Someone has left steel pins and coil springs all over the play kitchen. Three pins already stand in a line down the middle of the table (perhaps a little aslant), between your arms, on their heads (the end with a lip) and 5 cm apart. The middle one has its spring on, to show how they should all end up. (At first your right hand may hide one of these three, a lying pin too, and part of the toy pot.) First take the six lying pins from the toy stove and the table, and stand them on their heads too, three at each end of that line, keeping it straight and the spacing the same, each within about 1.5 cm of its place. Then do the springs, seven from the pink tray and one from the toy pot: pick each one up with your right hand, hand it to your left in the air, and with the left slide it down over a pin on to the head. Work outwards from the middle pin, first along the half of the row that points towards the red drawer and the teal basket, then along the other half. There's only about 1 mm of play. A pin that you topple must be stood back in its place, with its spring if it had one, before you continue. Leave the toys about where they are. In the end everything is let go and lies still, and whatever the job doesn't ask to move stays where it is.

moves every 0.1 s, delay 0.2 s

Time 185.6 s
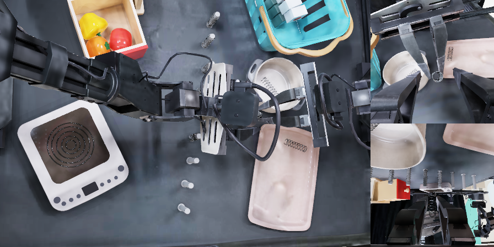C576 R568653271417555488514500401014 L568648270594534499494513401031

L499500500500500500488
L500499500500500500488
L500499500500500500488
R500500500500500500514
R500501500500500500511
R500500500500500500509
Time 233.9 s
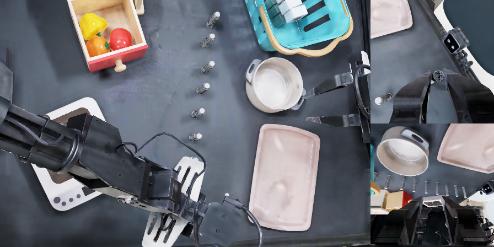C576 R587643273436576491514500401033 L539653223557574465455493411013

L497506506
L498506506
L498505505
L499502504
L500502502
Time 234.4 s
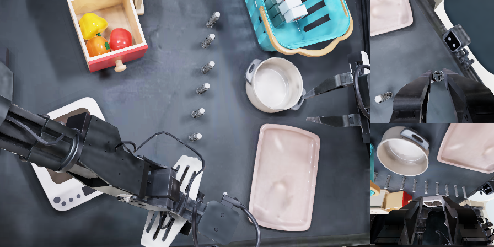C576 R587643273436576491514500401033 L538654224557574465455493411013

hold
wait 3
L499503500500500501490
L499506500
L499505501500500502490
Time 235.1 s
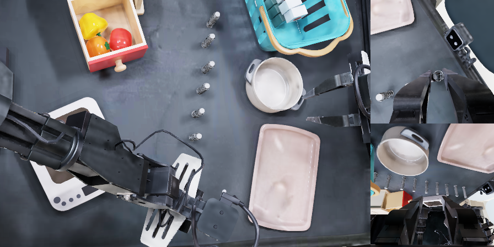C576 R587643273436576491514500401033 L538655224557575466455493411013

L498506501
L498506501
L498507501
L498506501
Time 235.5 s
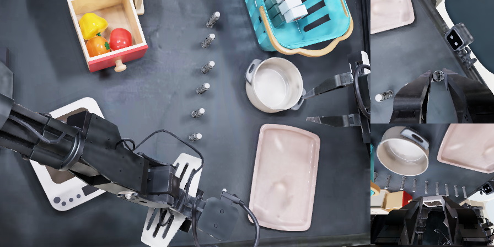C576 R587643273436576491514500401033 L538655224557575465455493411013

L498504500
L499502500
hold
hold
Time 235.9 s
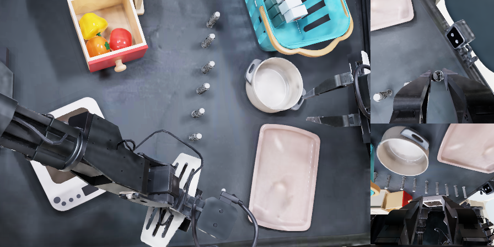C576 R587643273436576491514500401033 L538657225556576466455492411013

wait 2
L500503500
L499508500
L500513500
L500516500
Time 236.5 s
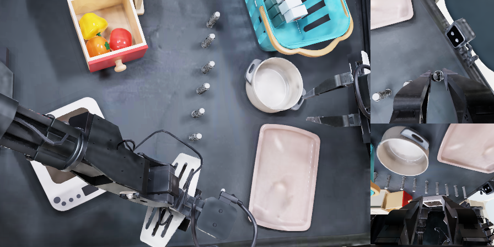C576 R587643273436576491514500401033 L537658225555576466455493411013

L499520500
L500520500
L500518501
L500515499
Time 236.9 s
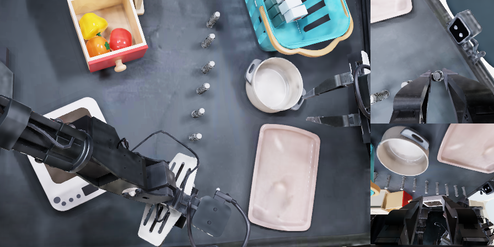C576 R587643273436576491514500401033 L537665225555576466454494412013

L500509499
L499506499
L499503500499499500515
L499501499500499500515
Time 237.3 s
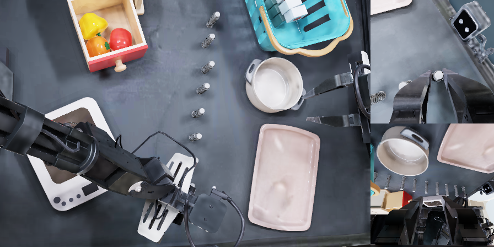C576 R587643273436576491514500401033 L538669225555576466455493411013

L499501499500499500512
L498501498
L498501498
L498500498
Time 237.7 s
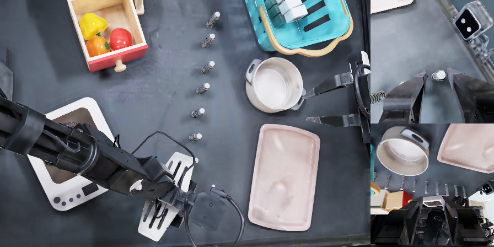C576 R587643273436576491514500401033 L538669226556576467456493410027

L498500498
L498500498
L499499498
L499489498
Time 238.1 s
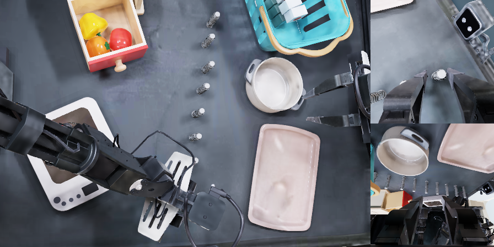C576 R587643273436576491514500401033 L538669226556576467456494410027

L499479499
L494467502
L490460505502504498500
L479463512502503498500
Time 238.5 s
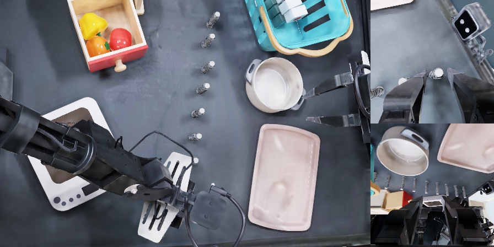C576 R587643273436576491514500401033 L536665225555577467458490410027

L471467519502502498500
L467475522501501498505
L467479521500500499506
L473485518
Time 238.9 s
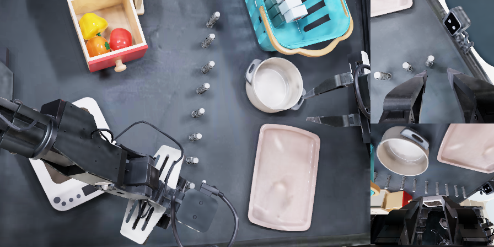C576 R587643273436576491514500401033 L526653229555576466455493411028

L473486520
L471486522
L474488520
L477488518
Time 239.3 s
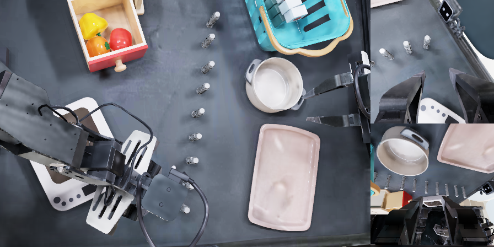C576 R587643273436576491514500401033 L515648235555576465454493411032

L479491517
L481492515
L484495513
L491496509
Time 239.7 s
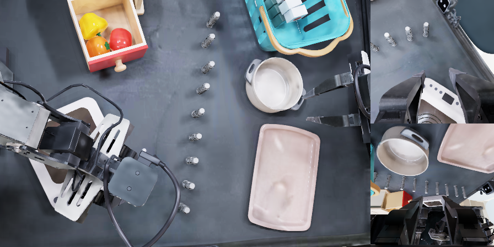C576 R587643273436576491514500401033 L506644239556575465454493411032

L493498508500499501505
L494499508500499501505
L494498508
L494499507
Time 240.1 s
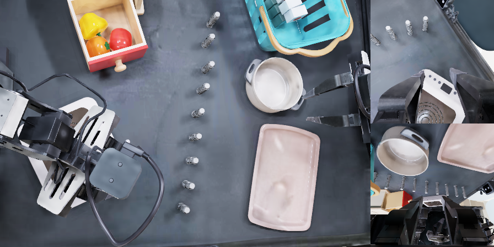C576 R587643273436576491514500401033 L502642241555575465454492411036

L495499507
L495499506
L496500506
L499501505
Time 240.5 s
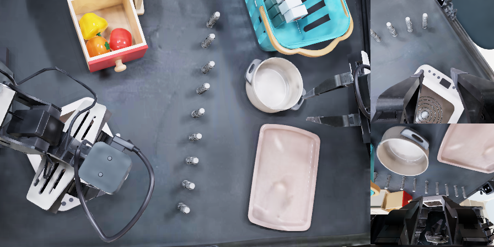C576 R587643273436576491514500401033 L499641243556575465454492412037

L501502504
L501503503
L502503503
L502502502
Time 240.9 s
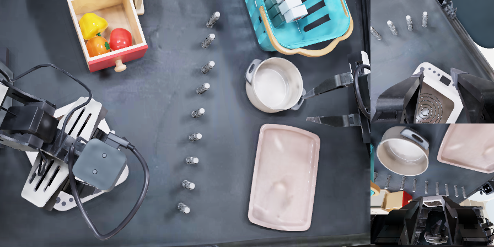C576 R587643273436576491514500401033 L499641243556575465454493411037

L502502502
L502502502
L501502502
hold
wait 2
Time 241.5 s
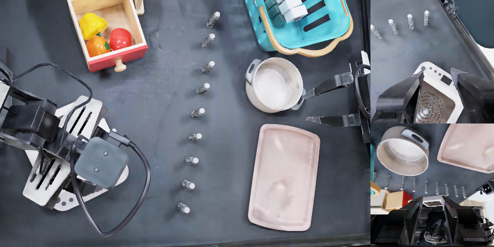C576 R587643273436576491514500401033 L499641244555576465455492411037

hold
hold
hold
hold
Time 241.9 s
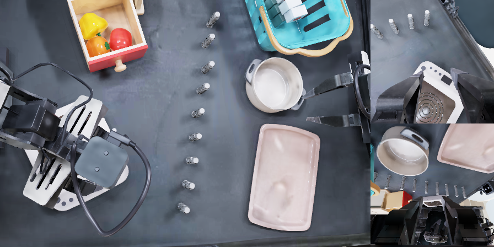C576 R587643273436576491514500401033 L499641244555576466455492411037

hold
hold
hold
hold
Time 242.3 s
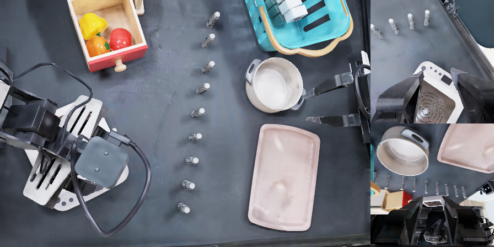C576 R587643273436576491514500401033 L499641244555576466455492411037

hold
hold
hold
